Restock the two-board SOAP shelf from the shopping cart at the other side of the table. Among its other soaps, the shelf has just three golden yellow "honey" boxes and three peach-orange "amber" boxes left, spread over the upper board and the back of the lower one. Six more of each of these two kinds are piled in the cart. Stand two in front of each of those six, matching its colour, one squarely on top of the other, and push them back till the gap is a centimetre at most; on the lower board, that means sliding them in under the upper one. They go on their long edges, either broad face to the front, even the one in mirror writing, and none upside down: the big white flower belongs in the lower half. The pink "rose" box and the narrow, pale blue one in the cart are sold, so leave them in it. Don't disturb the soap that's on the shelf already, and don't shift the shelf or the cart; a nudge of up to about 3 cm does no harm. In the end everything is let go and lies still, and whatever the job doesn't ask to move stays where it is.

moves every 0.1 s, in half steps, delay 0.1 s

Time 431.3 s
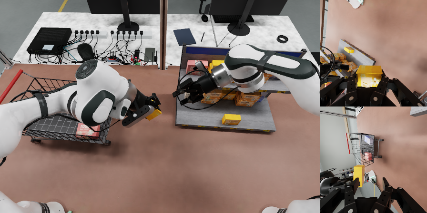C558 R517666363417551479552585499068e626590279 L494666346546588514417548471058e380584256

R485492509494502501500 L558526520504510497490
R485492507494502501500 L555526521502506498490
R485492507494502501500 L549526522
R485494507494500501500 L546526520502504498490
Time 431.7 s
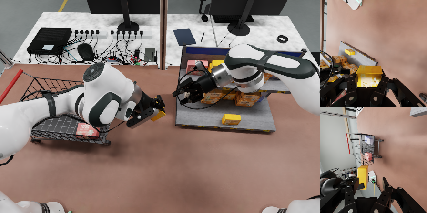C558 R517666363416551479552585498068e626590279 L498669347547587513416549475058e382584259

R485494505 L544526520
R485494505 L542524521
R485494505 L542524521
R485494505 L542524521
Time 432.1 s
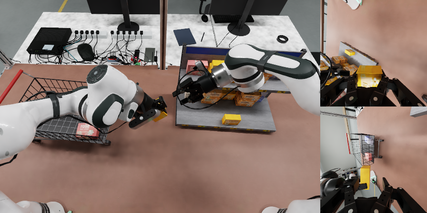C558 R517666364416551479552585498068e626591279 L500671347548587513417550476058e383585261

R485494505 L540522519
R487494504 L536518520
R491498506 L534516518
R496500503 L532512519
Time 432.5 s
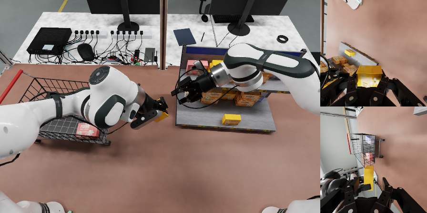C558 R515665364416550478551586497068e626591280 L501673347548587513417550476058e384585262

L532512519
R504504499 L532512519
R506502497 L532512519
R506502497 L532512519
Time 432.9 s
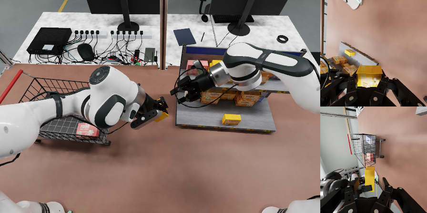C558 R515665365415549478551586496068e626592281 L501673347548587513417550476058e384585262

R506502497 L532512519
R506502497 L528514517
R506502497 L519516513
R506504497 L508514511
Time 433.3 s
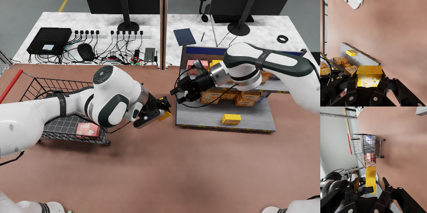C558 R514664365415549478551586496068e626592281 L505673349549586513417551478058e386585264

R506504497 L499506506
R506504497 L494500501
R506504497 L492496499
R506504497 L489496498
